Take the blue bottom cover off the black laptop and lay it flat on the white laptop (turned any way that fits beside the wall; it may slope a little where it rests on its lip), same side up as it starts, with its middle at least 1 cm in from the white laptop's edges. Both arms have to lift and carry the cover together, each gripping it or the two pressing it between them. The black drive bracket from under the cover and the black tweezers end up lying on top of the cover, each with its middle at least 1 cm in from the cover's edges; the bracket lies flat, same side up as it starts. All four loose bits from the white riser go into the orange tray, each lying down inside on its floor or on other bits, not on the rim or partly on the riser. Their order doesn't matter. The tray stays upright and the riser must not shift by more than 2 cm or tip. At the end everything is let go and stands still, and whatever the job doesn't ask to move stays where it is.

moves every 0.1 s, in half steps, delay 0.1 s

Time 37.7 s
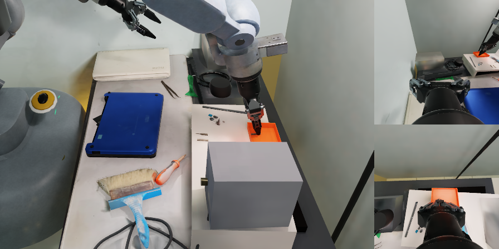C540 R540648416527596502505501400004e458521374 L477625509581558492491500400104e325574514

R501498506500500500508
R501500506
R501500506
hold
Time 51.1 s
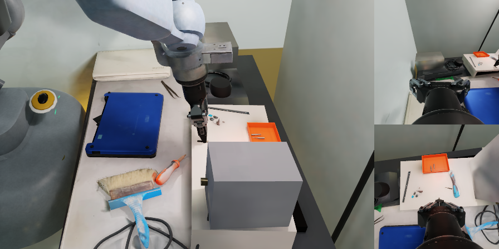C540 R507648409518598499494500400003e447521352 L477625509581558492491500400104e325574514

R494498506
R492488505
R494472506
R499462502
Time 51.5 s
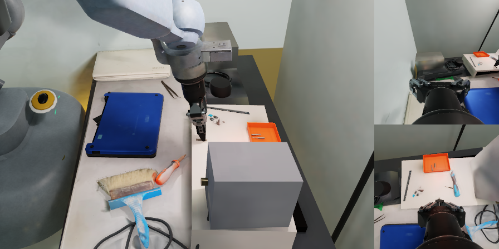C540 R506647410517598499495500400003e447520351 L477625509581558492491500400104e325574514

R501472506
R498488506
R497500505
R499500502
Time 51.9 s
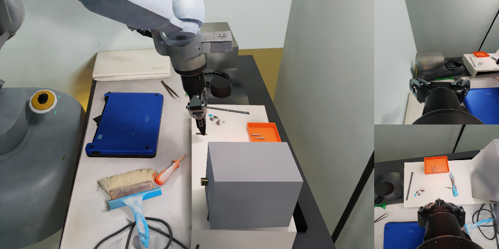C540 R506643410517598499495500400003e447518350 L477625509581558492491500400104e325574514

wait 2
R522498500
R546496499
R560494499502488497498
R562494497500476496498
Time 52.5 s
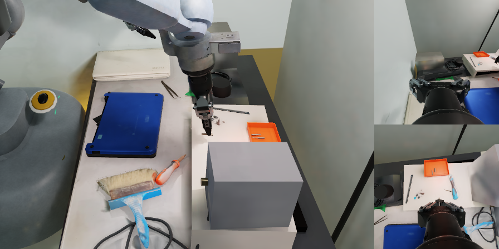C540 R510643410517599500497501400003e448518352 L477625509581558492491500400104e325574514

R559498490500470496498
R557500496500466496498
R556500491500466496498
R556500494500466496498e527474539
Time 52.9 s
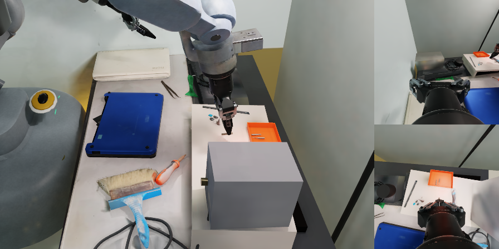C540 R522642410519598506520502402003e451516356 L477625509581558492491500400104e325574514

R558500492499468494498e530470546
R561496487496466495498
R556500486498466496498
R556502486499468494498
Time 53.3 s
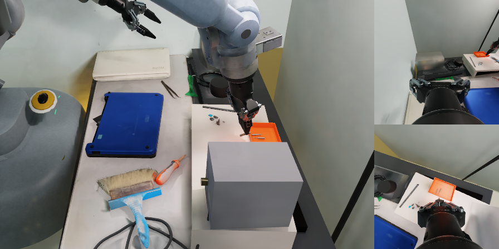C540 R532642410520597511544502410003e456513364 L477625509581558492491500400104e325574514

R543520489499482497498e519508555
R529534492e516516553
R516530494
R509516494
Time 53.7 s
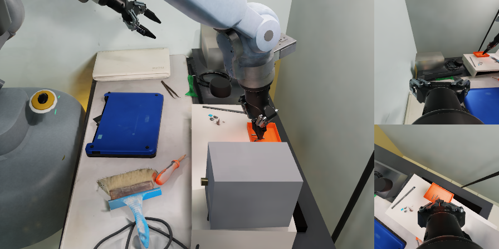C540 R539646409520597514554501416003e459515373 L477625509581558492491500400104e325574514

R504508498
R501504503501498498514
R498502503500498500511e505492510
R496502502500498500508e505490510
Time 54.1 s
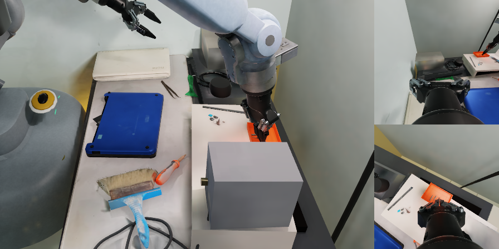C540 R539648408520597514554501416008e459516374 L477625509581558492491500400104e325574514

hold
hold
hold
hold
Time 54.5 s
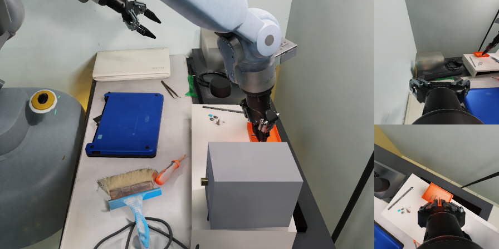C540 R540648408520597514554500416013e459515375 L477625509581558492491500400104e325574514

R497474501
R494448501
R498458499
R499484502
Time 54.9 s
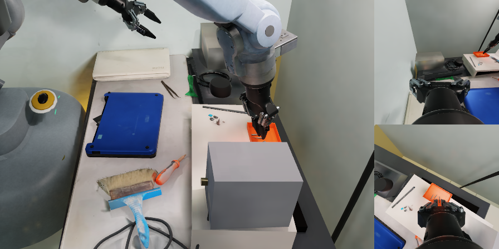C540 R539642408520597514554500416013e459511373 L477625509581558492491500400104e325574514

R496502502
hold
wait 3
R484500495497484501500
R470500488496468502500
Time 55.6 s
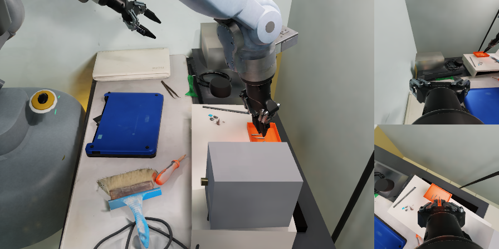C540 R538641408520597514556500417013e459509372 L477625509581558492491500400104e325574514

R463498483496462502500
R465498477497464501500
R463498481499462502500
R461500482498462503500e503472502
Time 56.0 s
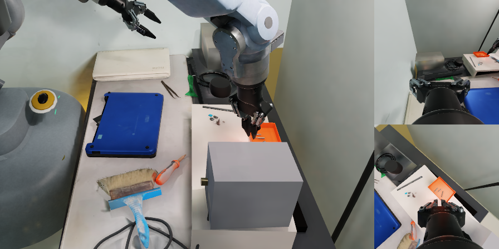C540 R531641405515598517576500435013e459505370 L477625509581558492491500400104e325574514

R464500482496462502500e504474505
R464502482494460501500
R465504484497466501500
R470504488499472502500
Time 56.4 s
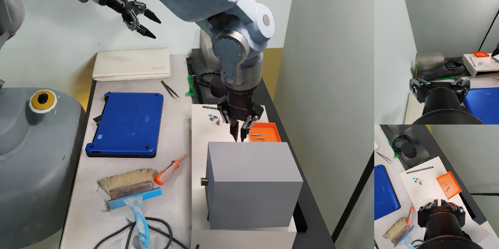C540 R524642402509598518591499458013e460501370 L477625509581558492491500400104e325574514

R476504489499476502500
R489502491497486501500
R490502493499490502500
R488502497500488500500
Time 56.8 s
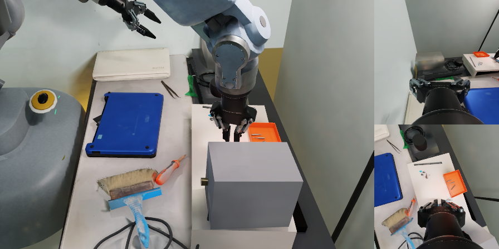C540 R519643400505598518596500471013e459499370 L477625509581558492491500400104e325574514

R488502492498486499500
R485502493500486500500
R487502491499486502500
R490502493499488502500
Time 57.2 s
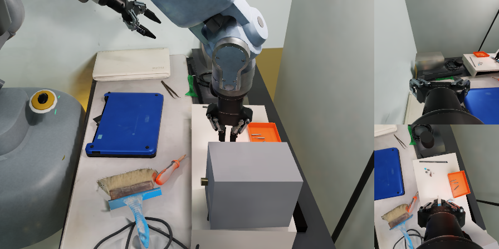C540 R517643399503598518598500481013e460499370 L477625509581558492491500400104e325574514

R498500496e497502491
Re497502491
hold
hold
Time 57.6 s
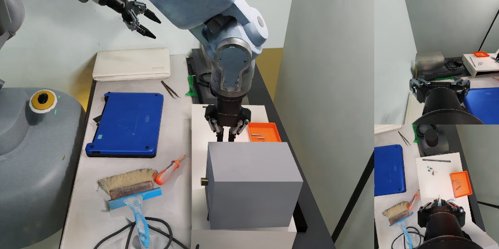C540 R516643399502598517599501485013e459500370 L477625509581558492491500400104e325574514

hold
R498514499
R497528501
R498530503
R501520506
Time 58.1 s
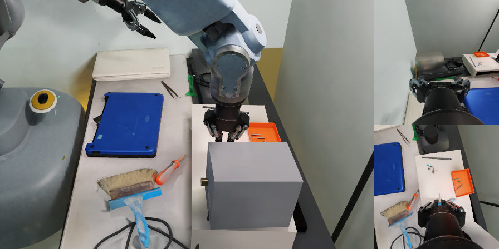C540 R515647398502599517599501484013e459502370 L477625509581558492491500400104e325574514

R504510505
R504508505
R500508504501500498487
R497508505500500500487
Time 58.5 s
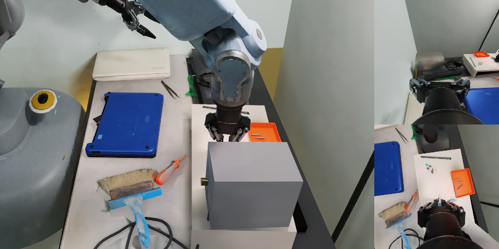C540 R516648398502598517599500484010e460504371 L477625509581558492491500400104e325574514

R493508503500500500494
R494506501
R493496503
R493488503
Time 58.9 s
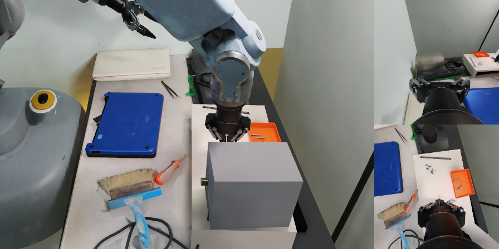C540 R516649398503598517599500484002e459503371 L477625509581558492491500400104e325574514

R496470502
R501456498
R501470498
R498490499e496496488
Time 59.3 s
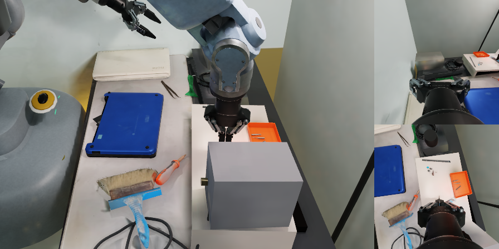C540 R516643399503598518599500484002e459499369 L477625509581558492491500400104e325574514

R494502498e497506491
hold
hold
hold
